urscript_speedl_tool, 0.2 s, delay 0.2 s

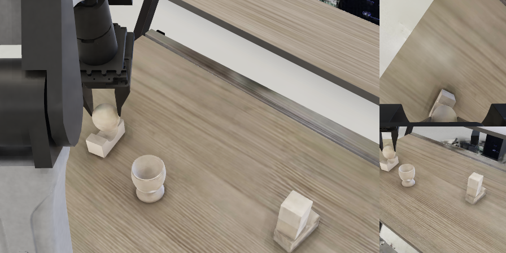R -128 522 512, 0 97 25, 100 0 -1, 37. Camera 593, 0 74 67, 100 0 0

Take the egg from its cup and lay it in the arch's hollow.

speedl(in_tool([-0.011, 0.003, 0.014, 0.00, -0.06, 0.00]), a=5)
rq_move(167)
